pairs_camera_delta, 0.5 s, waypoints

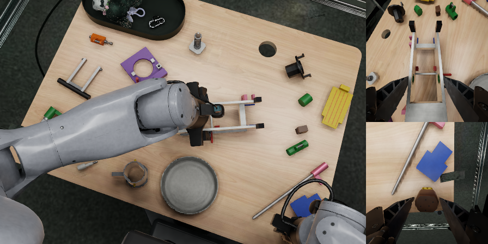R 252 256 861, 1 28 96, 90 41 -14, 55. L 55 -12 917, 38 4 92, 7 99 -8, 68. Camera 937, 0 -29 -96

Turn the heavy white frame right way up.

R: position x=+0 y=+0 z=+0 rotation rx=+0.0 ry=+0.0 rz=+0.0 grip=+1 | L: position x=+8 y=-15 z=-38 rotation rx=+0.5 ry=+1.2 rz=+0.1 grip=-41
